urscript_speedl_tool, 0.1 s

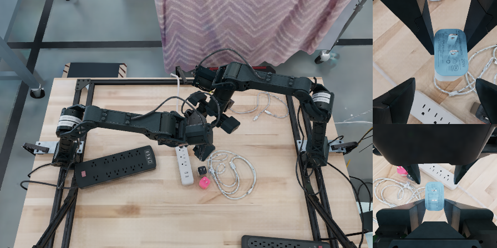R 73 868 403, -32 87 -37, -72 3 70, 28. L 39 869 373, 38 83 41, 71 2 -70, 59. Camera 1037, 1 90 43, 100 -1 0

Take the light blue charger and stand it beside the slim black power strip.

speedl(in_tool([-0.051, -0.182, -0.021, 0.15, -0.02, -0.26]), a=5) # right
rq_move(255) # right
speedl(in_tool([-0.056, -0.006, -0.170, 0.00, 0.00, 0.00]), a=5) # left
rq_move(64) # left
